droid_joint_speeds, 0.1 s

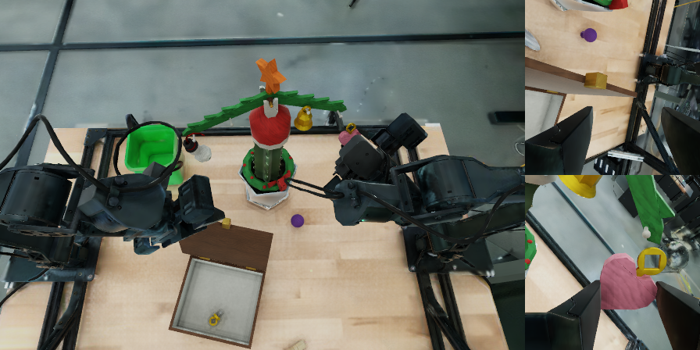R joints 3 79 84 -76 61 25, 144 -196 328, 87 19 -45, 46 -64 61, 37. L joints -3 83 93 -55 -11 -102, -5 71 331, 13 -71 -69, 15 -68 72, 45. Camera -149 -7 843, 40 -2 -91, -3 -100 1

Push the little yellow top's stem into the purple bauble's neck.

[-0.03, 0.06, 0.05, 0.06, 0.03, -0.09, 0.69, -0.16, 0.28, 0.07, -0.36, 0.31, 0.62, 0.44]
